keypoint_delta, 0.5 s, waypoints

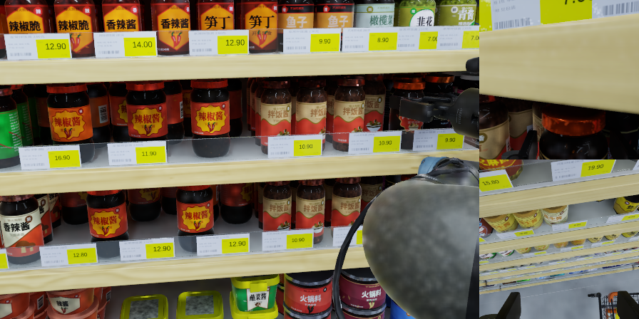R 996 359 733, 0 87 49, 100 2 -2, 88. L 294 152 861, -52 -2 85, 85 0 52, 68. Camera 236, 0 29 96, 100 1 0

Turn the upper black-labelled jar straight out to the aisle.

L536500441504501502497501497
